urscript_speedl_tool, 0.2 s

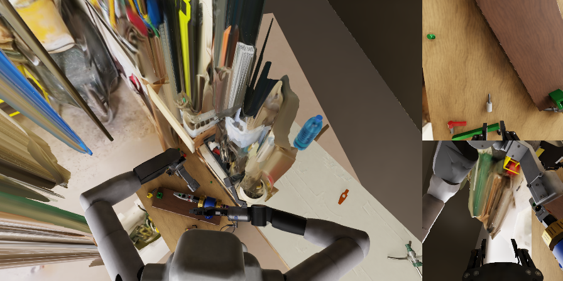R -58 1019 219, -98 19 8, 21 92 33, 44. L -176 1187 454, -13 98 17, -72 3 -69, 24. Camera 1202, 1 88 47, 100 -1 0

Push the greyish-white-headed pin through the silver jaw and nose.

speedl(in_tool([0.000, 0.000, 0.000, 0.00, 0.00, 0.00]), a=5) # right
rq_move(95) # right
speedl(in_tool([0.013, -0.006, 0.014, -0.01, 0.02, 0.00]), a=5) # left
rq_move(173) # left
